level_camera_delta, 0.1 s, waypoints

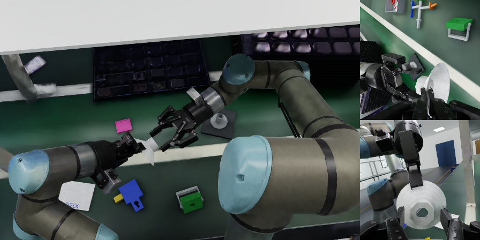R -62 792 314, -80 13 -59, -55 22 80, 57. L -111 751 278, 57 71 42, -57 71 -42, 4. Camera 1024, 0 90 43, 100 0 0

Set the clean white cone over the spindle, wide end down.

R495500496499500500500 L500499499500500500496
